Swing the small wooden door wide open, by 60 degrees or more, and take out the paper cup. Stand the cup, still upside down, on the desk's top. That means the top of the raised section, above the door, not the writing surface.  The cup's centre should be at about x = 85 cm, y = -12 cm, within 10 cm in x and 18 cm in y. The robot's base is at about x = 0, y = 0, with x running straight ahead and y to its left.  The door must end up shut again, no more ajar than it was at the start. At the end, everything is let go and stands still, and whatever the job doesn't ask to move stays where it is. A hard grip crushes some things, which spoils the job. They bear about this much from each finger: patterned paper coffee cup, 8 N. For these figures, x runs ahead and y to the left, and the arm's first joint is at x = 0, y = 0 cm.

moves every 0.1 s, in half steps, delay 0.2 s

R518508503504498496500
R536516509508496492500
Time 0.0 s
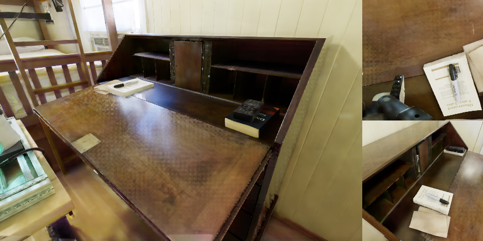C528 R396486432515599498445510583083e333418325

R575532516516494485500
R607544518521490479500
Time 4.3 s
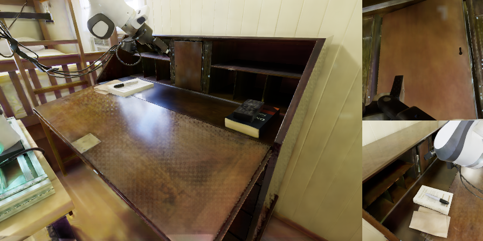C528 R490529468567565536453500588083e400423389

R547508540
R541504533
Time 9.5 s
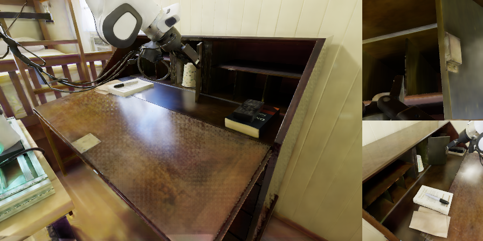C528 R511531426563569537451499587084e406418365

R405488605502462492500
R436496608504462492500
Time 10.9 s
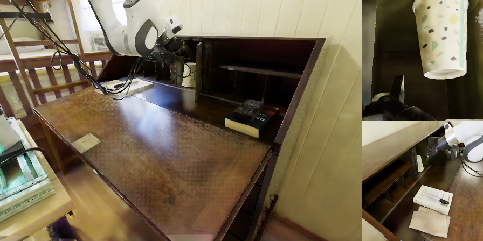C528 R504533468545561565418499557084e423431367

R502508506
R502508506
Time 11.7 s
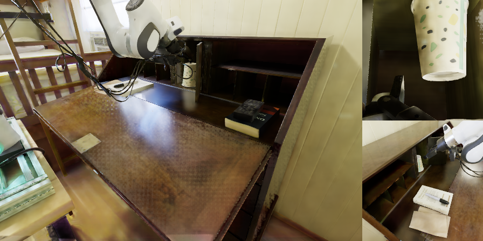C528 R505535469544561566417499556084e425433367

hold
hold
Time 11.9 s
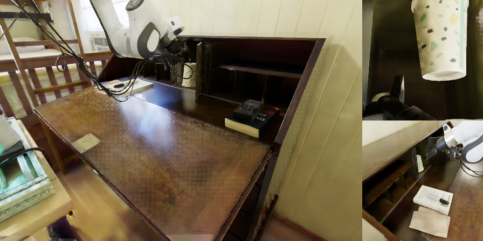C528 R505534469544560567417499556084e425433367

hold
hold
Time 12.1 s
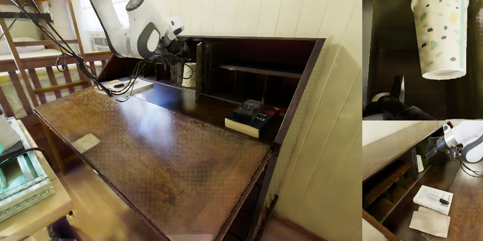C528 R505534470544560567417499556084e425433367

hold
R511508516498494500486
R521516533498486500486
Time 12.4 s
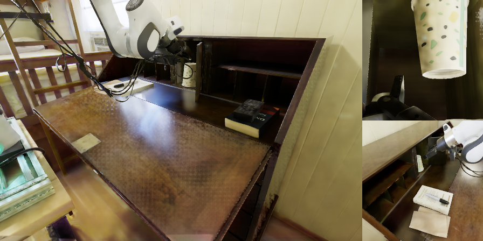C528 R505534470544560567417499556084e425433367

R534526553498478500488
R548532562500476500500
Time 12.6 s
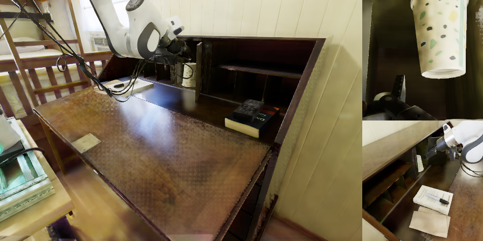C528 R505534472542560568415500552071e427435365

R556532558502480500500
R554530554502486500500
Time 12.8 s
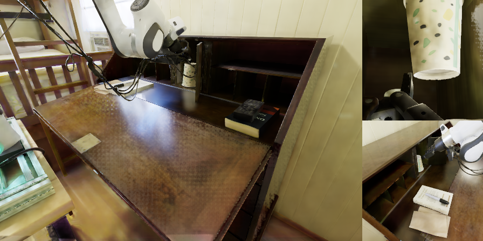C528 R506536475538561569412500548069e430439363

R546526551502492500500
R536522549
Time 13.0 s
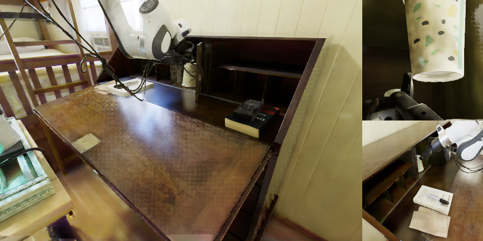C528 R510537479535560571410500544069e435445360

R525516543
R519512537
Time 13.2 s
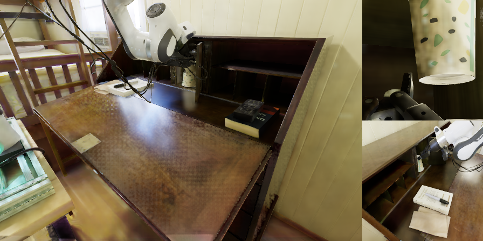C528 R512539481534560573410500543069e438450359

R513510528
R509508520
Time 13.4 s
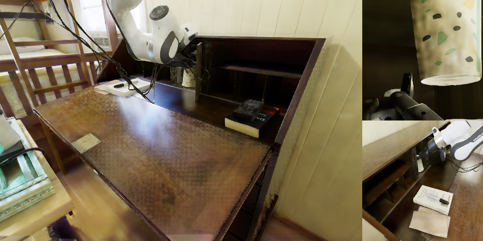C528 R514539484534559573410499543069e439453360

R506508512496498500495
R504508508496498500495
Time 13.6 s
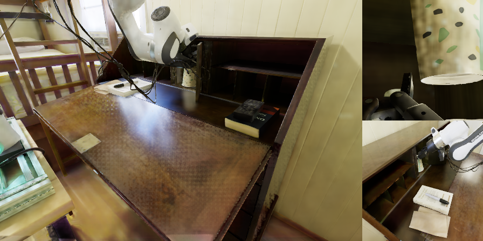C528 R514539485534559573410499543069e440454361

R502506506496498500495
R502504504
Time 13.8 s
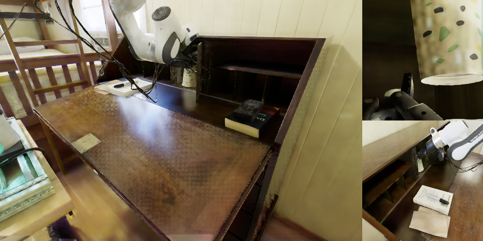C528 R515540486534559573409499542064e440454361

hold
hold
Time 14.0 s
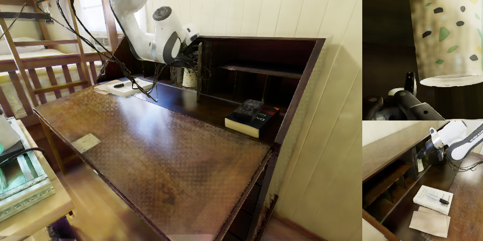C528 R515540486534560573409500542064e440455361

hold
hold
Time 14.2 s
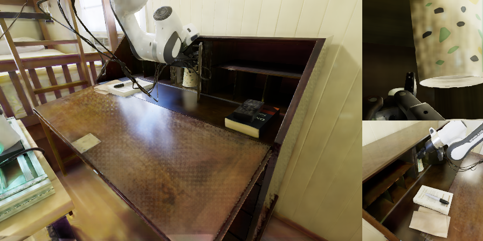C528 R515540486533560572409500542064e440455361

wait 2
R498506498
R498514498
R498518498
R500522498
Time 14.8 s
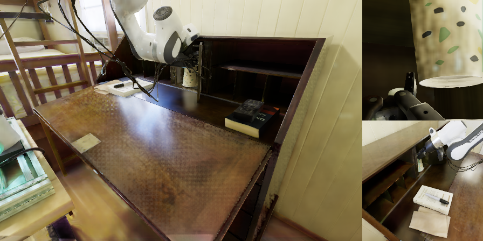C528 R515541486533560572409500542064e440455361

R502522498
R502522498
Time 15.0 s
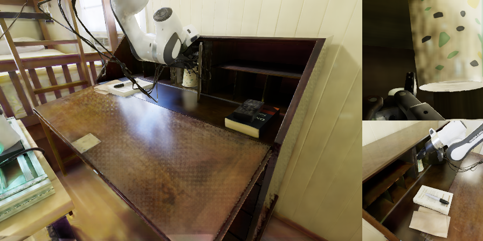C528 R515542486533561572409499542065e440456361

R502526498
R502530496
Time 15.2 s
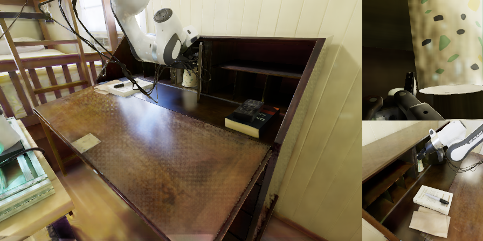C528 R515542487533561572409499542065e441456361

R502528496
R500528496
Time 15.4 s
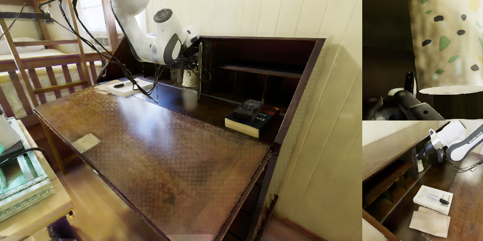C528 R515542487533560573409500542065e441456362

R500528496
R500528496
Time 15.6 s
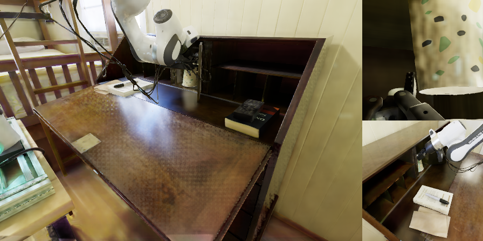C528 R515542487533560573409500542065e441456362

R500526494
R500526494
R500526494
R500526494
R500510494
R500494494
R496482486
R489470478
R479464459
R466466441
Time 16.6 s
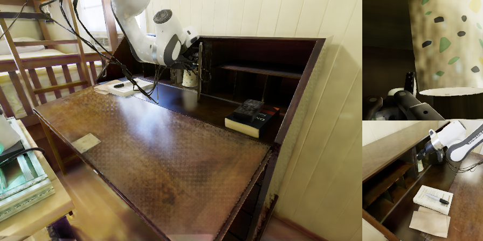C528 R515541487533559573409500542065e441456361

R451466424496510500500
R443462414496522500500
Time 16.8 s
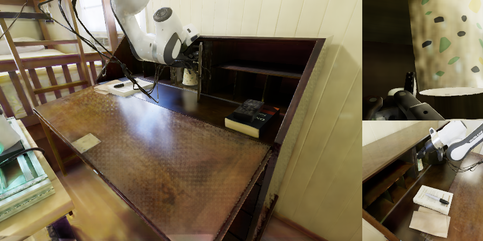C528 R515539486533559573409499542065e440454360

R433454402496538502500
R426440392496552502500
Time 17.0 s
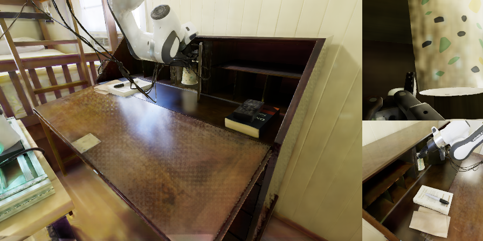C528 R512538482535558573410500543065e437449361

R424422386496558502500
R424412380496562500500
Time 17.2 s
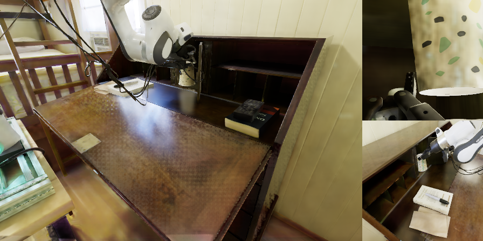C528 R507538476543559568416499554065e428438369

R432418380498556500500
R438434384498548500500
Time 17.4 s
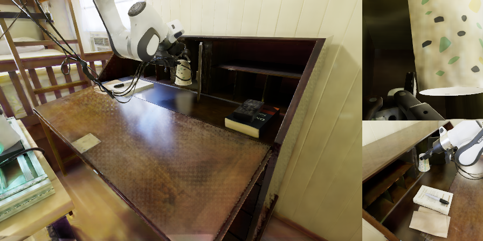C528 R503532472552560561424499566065e418429376

R457458405496532498500
R473476423496520498500
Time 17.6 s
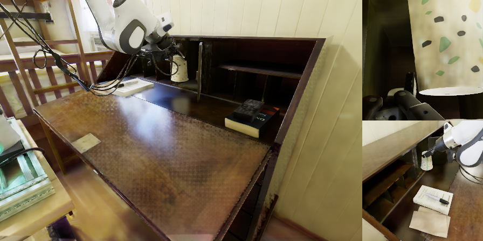C528 R499528468557560557430498572065e411425378

R488488440496512498500
R494494450498508498500
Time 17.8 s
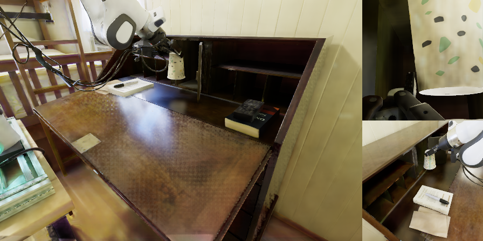C528 R497526465559560553434498575065e406421379

R497494458498508498500
R497492464498506498500
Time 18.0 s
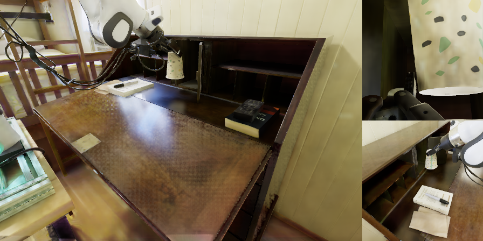C528 R497526463560561552435499576065e405421378

R495492472
R493492482
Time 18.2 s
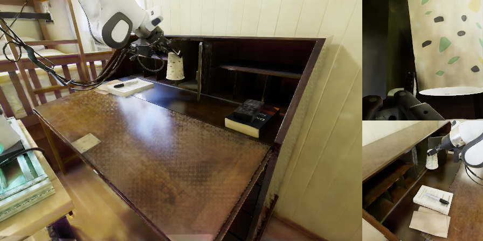C528 R497526461561560551436499577065e404420378

R496494490
R498498498
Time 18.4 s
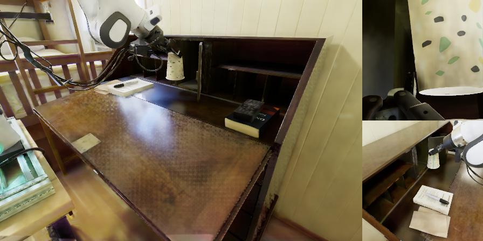C528 R496526459562560551437500577065e403419377

hold
R502502504
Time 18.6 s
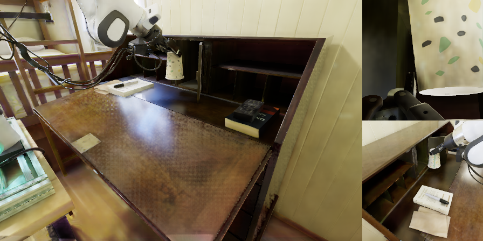C528 R496525458562560550437500578065e403419377

R502502504
R502502504
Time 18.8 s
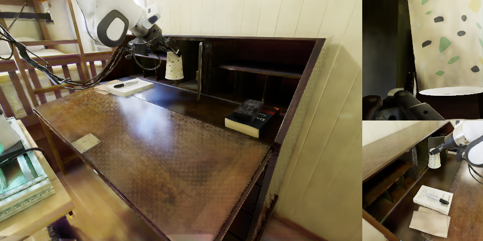C528 R496525458562560550437500578065e402419377

R502502504
R504502502
R504502502
R504502502
R504502504
R502502504
R502502504
R502502504
R502502504
R502502504
R502502504
R502470500
R500436498
R498392492
R492354486
